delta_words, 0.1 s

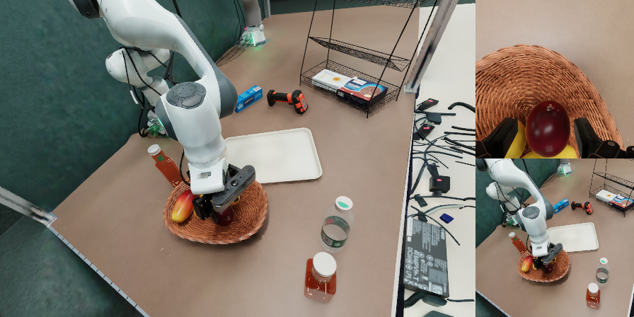R -150 524 291, -6 100 -8, -64 -10 -76, 68. Camera 635, -16 73 67, 98 21 0

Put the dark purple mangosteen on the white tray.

R down 7 tipaway 0
